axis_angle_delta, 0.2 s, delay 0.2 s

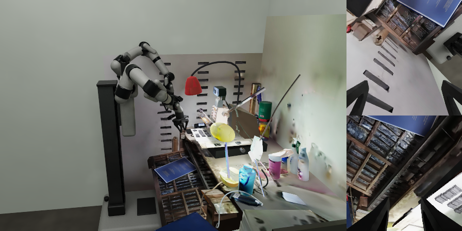R 348 -135 167, 20 -8 -98, 79 61 11, 38. L 307 176 225, 1 1 -100, -71 -70 -1, 89. Camera 27 -1746 872, 15 93 -34, 99 -16 0

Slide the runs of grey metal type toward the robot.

right position: 2.2 2.2 -0.6; rotation: -0.23 -0.26 0.94 17.6; gripper: 3.8
